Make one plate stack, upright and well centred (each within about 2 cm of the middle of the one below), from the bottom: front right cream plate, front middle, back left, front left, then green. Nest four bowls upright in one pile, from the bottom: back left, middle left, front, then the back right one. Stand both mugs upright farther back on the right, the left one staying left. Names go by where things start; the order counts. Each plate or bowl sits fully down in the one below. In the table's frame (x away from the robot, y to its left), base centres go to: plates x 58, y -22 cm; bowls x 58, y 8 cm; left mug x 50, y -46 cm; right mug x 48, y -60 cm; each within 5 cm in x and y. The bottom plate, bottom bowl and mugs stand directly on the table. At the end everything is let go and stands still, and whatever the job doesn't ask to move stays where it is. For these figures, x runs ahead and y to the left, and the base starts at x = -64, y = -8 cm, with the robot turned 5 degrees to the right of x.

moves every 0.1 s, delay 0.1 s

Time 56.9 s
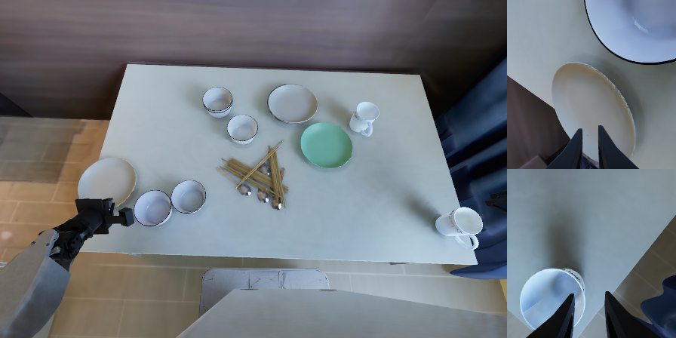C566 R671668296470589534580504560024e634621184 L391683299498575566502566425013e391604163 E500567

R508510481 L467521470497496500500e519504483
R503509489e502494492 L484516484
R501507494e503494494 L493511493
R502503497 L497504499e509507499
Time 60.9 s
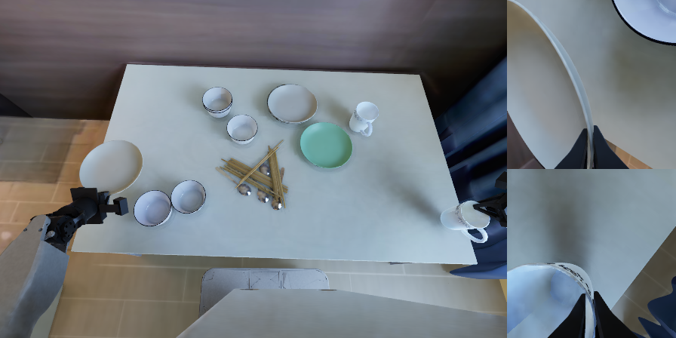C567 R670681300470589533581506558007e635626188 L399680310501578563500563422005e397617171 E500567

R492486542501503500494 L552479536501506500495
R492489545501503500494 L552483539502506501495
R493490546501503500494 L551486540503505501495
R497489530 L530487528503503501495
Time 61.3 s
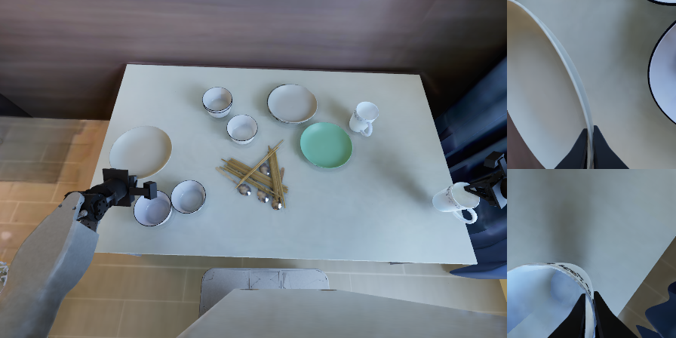C567 R666681315471590533583507555007e635627198 L421678322507578562493562422005e398622181 E500567

R498488530502502500494 L528489527502502500495
R500491519 L517493518
R495493527501503500494 L534496523501503500495
R494492520 L522492519502502500495e502506520
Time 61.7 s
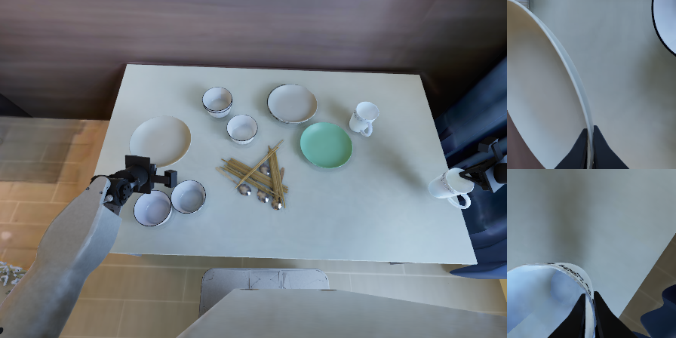C567 R665680323472590535585506553007e635628206 L431676329508578562490563423005e400626191 E500567

R494490529501502501494e502497523 L532492525502503500495e505508528
R496491520e504496516 L520491520
R496490529501502500494 L531493525501503500495
R498490520 L520492519
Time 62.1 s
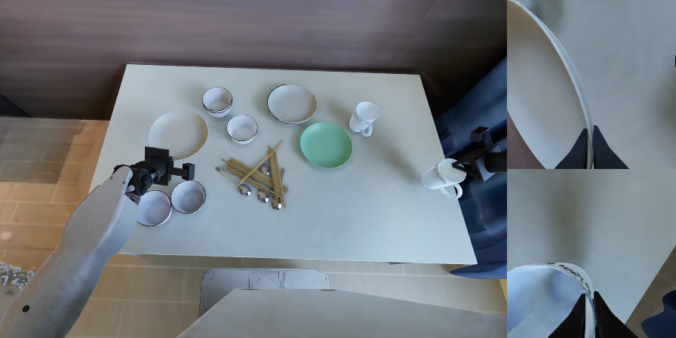C567 R663679331473589536586506551007e635628213 L443676336511577563486563424005e403630199 E500567

R496489530501502500494 L535494525501503499495
R491491536501503502494 L543492531502504499495
R495490529 L534494525501503500495
R492488531502502501494 L537489530503503499495
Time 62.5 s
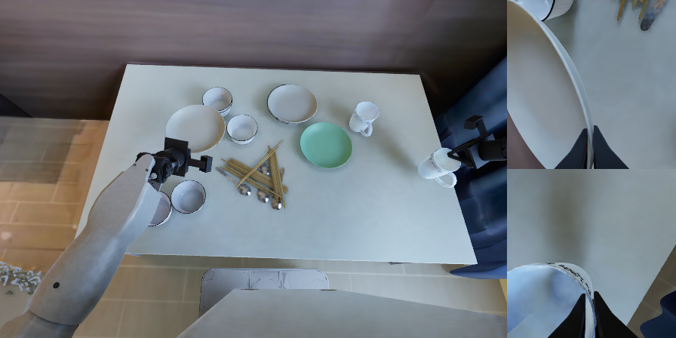C567 R661679343474589537588505548007e634628222 L459677343515578561483563424005e409635210 E500567

R492491535500502501494 L542491534502504500495
R492492544501504500494 L554495537501505500495
R490486549502504501494 L562489540502505498495
R489487548502503501494 L559488541502505498495
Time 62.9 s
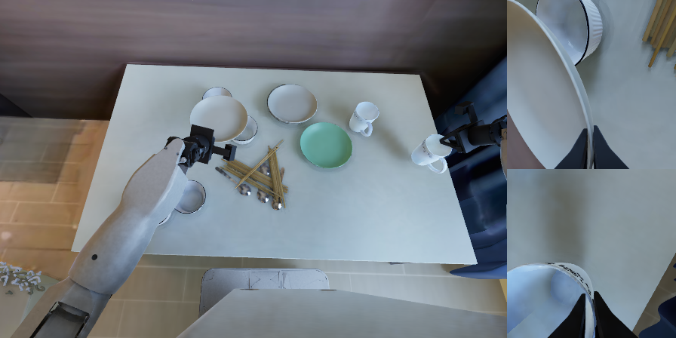C567 R658679356476590538590505544007e631627235 L478677354518578560477563426005e420639223 E500567

R491488546501503501494 L557491540502506499495
R492488546502504501494 L556492539502506500495e534500547
R491491542502504501494 L557493538501505499495e535497547
R492494538502503501494 L557493539501505499495
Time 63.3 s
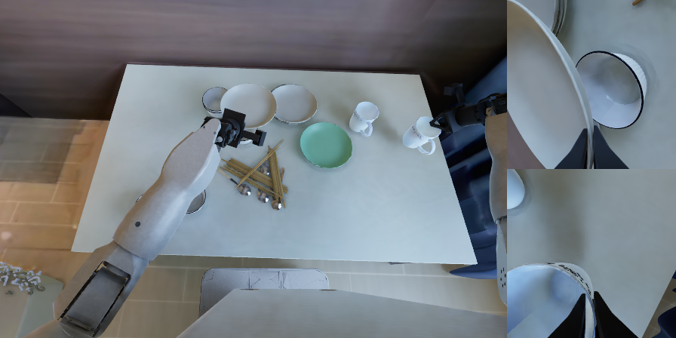C567 R655679372479590539591504540007e626625250 L500678366523578558471563428005e435641240 E500567

R492498529501502502494 L558496540502505499495
R494499524 L557500539502505499495
R496500517501501501494 L554507534501505499495
R498500512 L552512531500505499495
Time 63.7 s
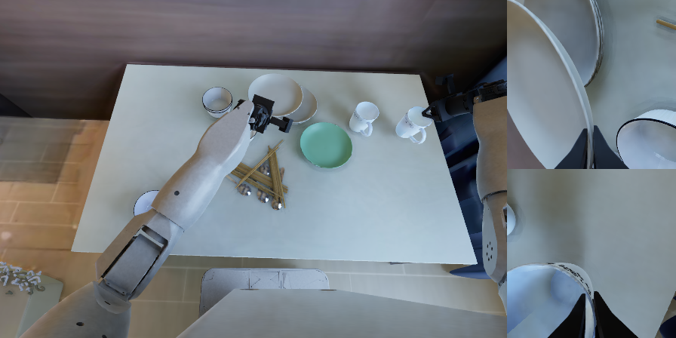C567 R653681380479589539592506538007e622623259 L521680380528577557466564431005e450639254 E500567

R499499506 L539514524500504500495
R499499503 L528514519
R500496502 L515510511501501499495
R500494503 L505508505
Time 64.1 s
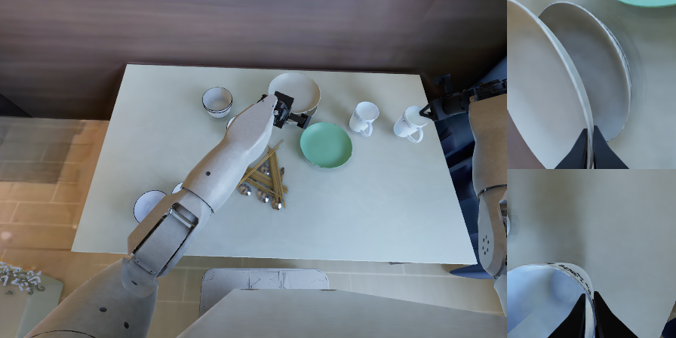C567 R653683381479589539593506537007e620622261 L534687386531577556464564432005e461636262 E500567

R500493503e495499503 L500503502
R500493503e495499503 L498500502
R498494503 L498498502
R496496502 L498497502
